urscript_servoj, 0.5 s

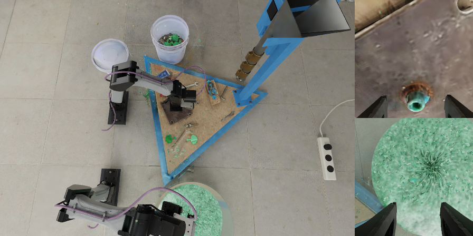R joints -10 90 99 -70 0 0, 366 -297 286, 48 -9 -87, -17 -98 0, 39. L joints 0 109 70 -51 0 -1, 337 230 39, 2 1 -100, 0 -100 -1, 48. Camera 353 -134 1111, -1 27 -96, 100 3 0
servoj([-0.1806, 1.5780, 1.7321, -1.2174, 0.0032, -0.0054]) # right
rq_move(144) # right
servoj([-0.0073, 1.8943, 1.2269, -0.8874, -0.0047, -0.0097]) # left
rq_move(118) # left

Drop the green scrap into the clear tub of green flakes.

rq_move(142) # right
servoj([-0.0054, 1.9101, 1.2462, -0.9204, -0.0027, -0.0077]) # left
rq_move(114) # left
